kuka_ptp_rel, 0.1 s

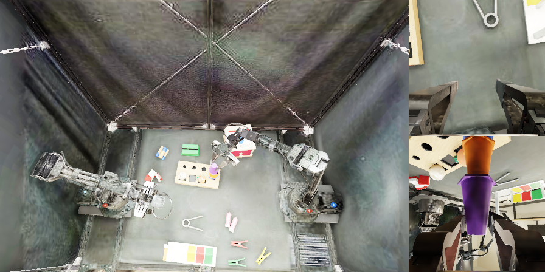R joints -38 14 11 60 71 -108, 132 -31 180, -58 58 -57, -71 -71 0, 31. L joints -12 -36 51 1 54 -2, -50 240 150, -6 -33 -94, -98 21 -1, 53. Camera -231 -4 1239, 44 2 -90, 3 -100 -1

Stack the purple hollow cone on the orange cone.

R: PTP_REL {A1 0.00, A2 0.26, A3 0.21, A4 0.14, A5 -0.22, A6 -0.43}
R: GRIP(0.0)
